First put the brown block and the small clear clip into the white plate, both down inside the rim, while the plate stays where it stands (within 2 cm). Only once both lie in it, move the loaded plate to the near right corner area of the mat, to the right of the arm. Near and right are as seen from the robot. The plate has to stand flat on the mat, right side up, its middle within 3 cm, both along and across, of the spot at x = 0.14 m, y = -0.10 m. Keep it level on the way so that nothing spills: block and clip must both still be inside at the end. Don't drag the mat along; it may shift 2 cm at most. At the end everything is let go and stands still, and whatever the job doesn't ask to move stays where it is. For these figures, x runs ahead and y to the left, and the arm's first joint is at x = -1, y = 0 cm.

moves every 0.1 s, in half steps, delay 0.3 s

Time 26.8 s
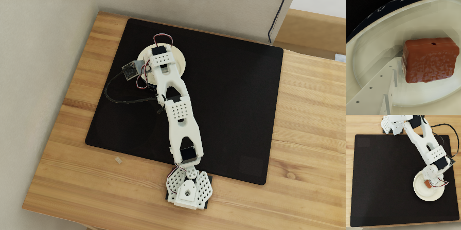C567 R488707372495597523461477589043

R493466498516496504500
R473438478515478502500
R455424456510460497500
R434418431506438492495
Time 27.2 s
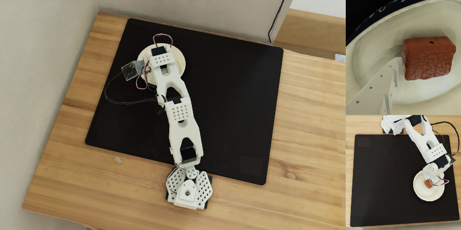C567 R488705372494596527460473588043

R422424411505424488495
R425450390503408487487
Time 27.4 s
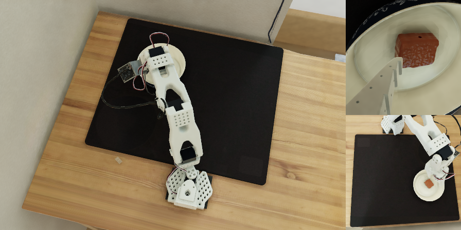C567 R484697369490594532451468581043

R433476375502400483490
R454514367499398480487
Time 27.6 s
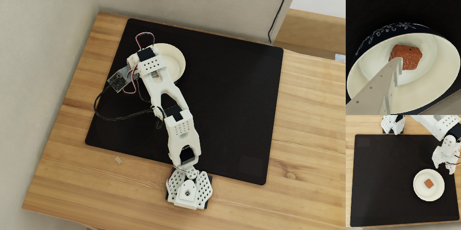C567 R476689361486595529430469564041

R469532370499394480491
R489550383496404478493
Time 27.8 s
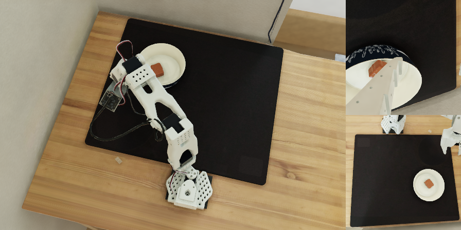C567 R467684348480595525410472534034

R503558394496412478500
R513562418494432477500
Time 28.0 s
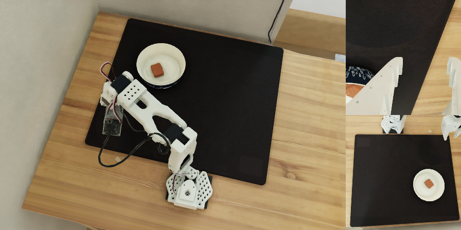C567 R463686334480597516402480495026

R515560440494448477500
R512544466494470479500
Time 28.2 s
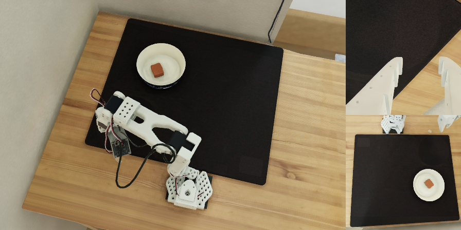C567 R461692321483598509409488461023

R508528485495488481500
R503512497497496488500
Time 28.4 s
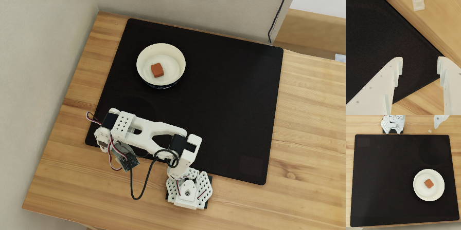C567 R463698313489599503420493440022

hold
hold
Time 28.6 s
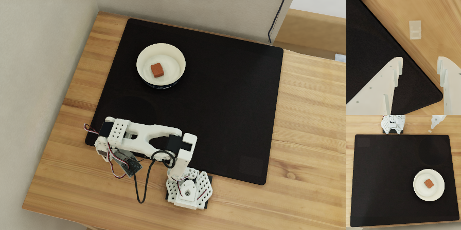C567 R464702310497600500426498433022

hold
hold
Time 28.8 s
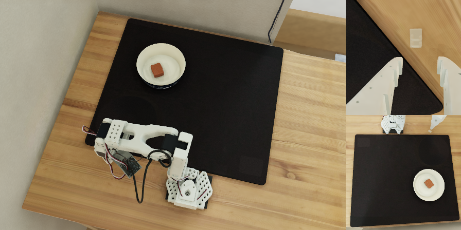C567 R464703310500600499426500432022

R501508504
R503518505
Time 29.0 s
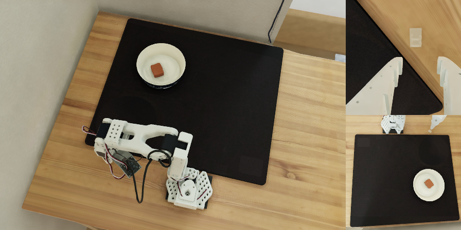C567 R464703310500600499426500432022

R503528503501498502500
R504534501
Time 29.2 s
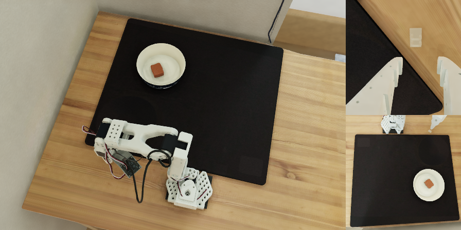C567 R464704310500600499427500432022

R502528501
R502522501
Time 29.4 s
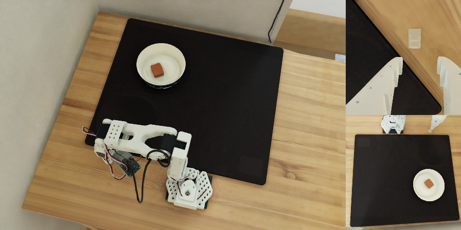C567 R464705310499600500428499431022

R502514501
R502508501
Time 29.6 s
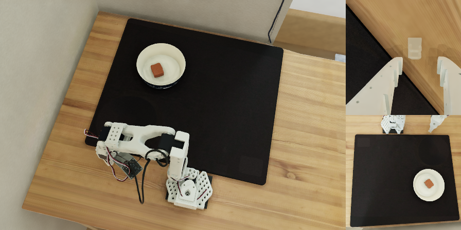C567 R464709310499600500428499430022

R501504502500500500478
R501504502500500500478
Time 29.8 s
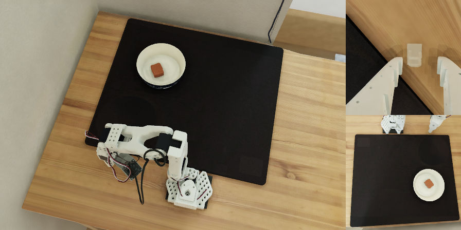C567 R464711310499600500428499430022

R502502499500500500489
R502502501500502500493
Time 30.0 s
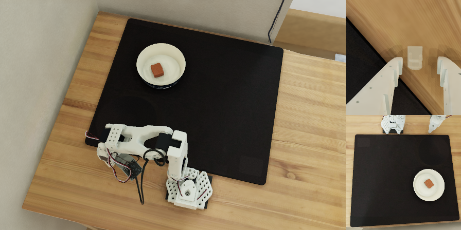C567 R464711310499600500428499430017

R502502501500502500493
R500500500500500500493
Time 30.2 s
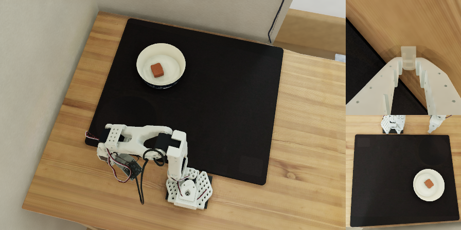C567 R464711310499600500429499430008

R501486502
R498472501
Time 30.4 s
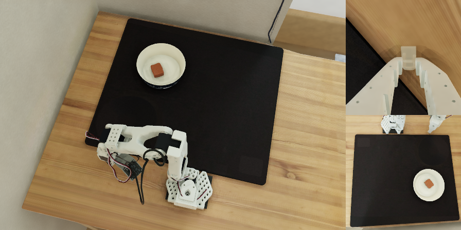C567 R464711310499600500429499430008

R496460501
R494454502
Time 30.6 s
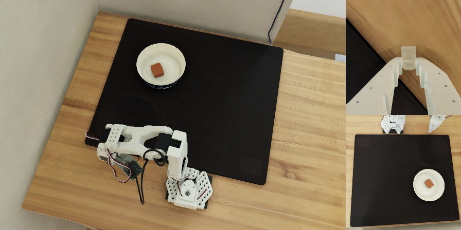C567 R464711310500600499429500430008

R494472502
R494488502
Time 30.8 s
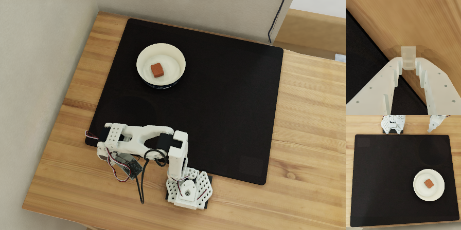C567 R465708310502600499429501430008

R498496501
R498496501
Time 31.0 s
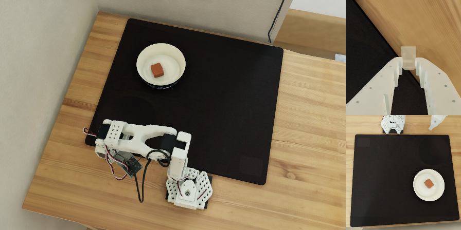C567 R464705310501600499429500430008

R498496501
R498496501
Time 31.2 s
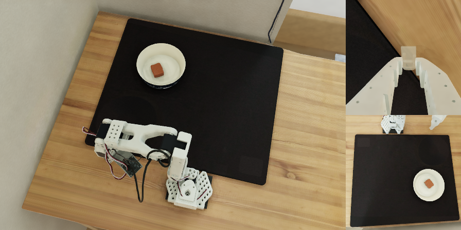C567 R464704310501600499429500430008

R498496501
hold
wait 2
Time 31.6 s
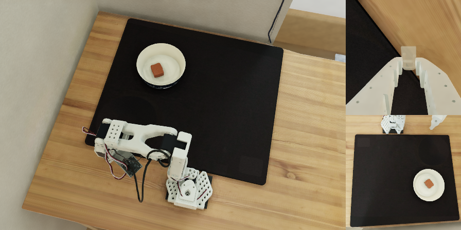C567 R464704310501600499429500430008

hold
R499490511501510502493
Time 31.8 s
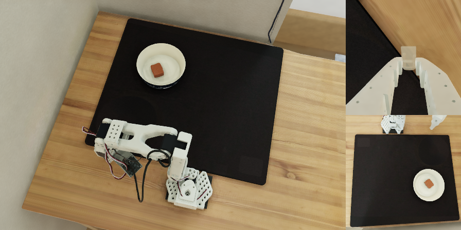C567 R464704310501600499429500430008

R495480520501520502493
R490470546502540508493
R487462568505556509493
R494478595506572513493
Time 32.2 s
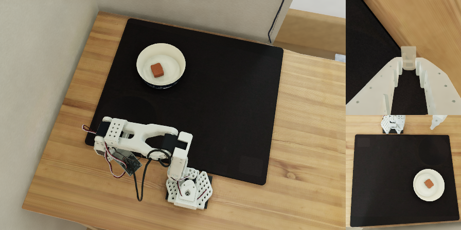C567 R464702311500600500427500432008

R500492616509584516493
R522500631509594516493
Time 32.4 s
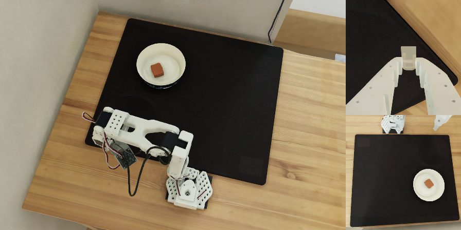C567 R462698317496600501416497446008

R540500641511600518493
R564502638511600518493
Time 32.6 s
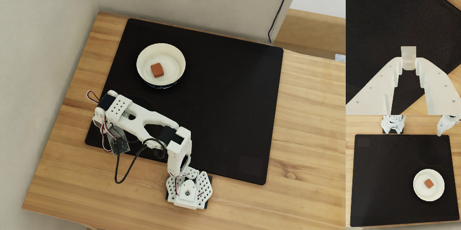C567 R462696328492600505404494472008

R579500634513596517493
R593504614512588515493
